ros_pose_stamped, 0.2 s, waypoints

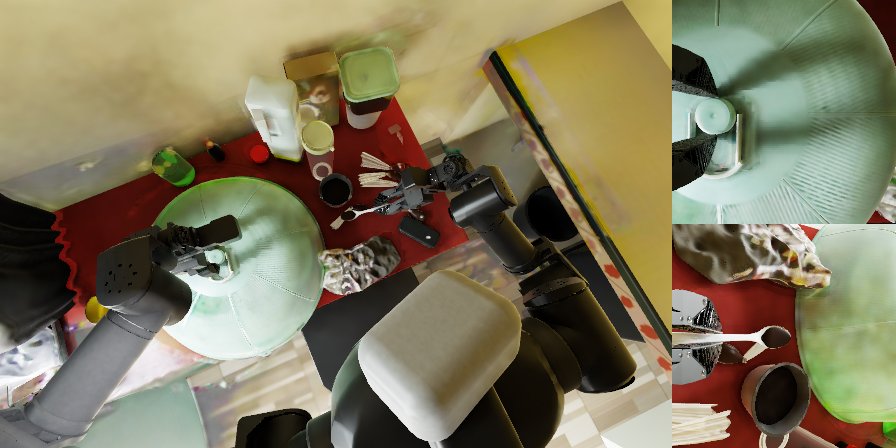R 364 -127 71, 12 67 -73, 99 -17 0, 8. L 390 315 178, 0 -3 -100, -100 6 0, 37. Camera 207 68 958, 18 -8 -98, -40 -92 0
right_pose: {position: {x: 0.3636, y: -0.1270, z: 0.0712}, orientation: {x: -0.712, y: -0.599, z: -0.280, w: 0.236}}
right_gripper: {position: 0.0077}
left_pose: {position: {x: 0.3895, y: 0.3155, z: 0.1783}, orientation: {x: 0.686, y: -0.727, z: 0.011, w: 0.013}}
left_gripper: {position: 0.0372}

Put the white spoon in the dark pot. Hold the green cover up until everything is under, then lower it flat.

right_pose: {position: {x: 0.3677, y: -0.1257, z: 0.0822}, orientation: {x: -0.712, y: -0.599, z: -0.281, w: 0.236}}
right_gripper: {position: 0.0000}
left_pose: {position: {x: 0.3895, y: 0.3155, z: 0.1783}, orientation: {x: 0.686, y: -0.727, z: 0.011, w: 0.012}}
left_gripper: {position: 0.0000}
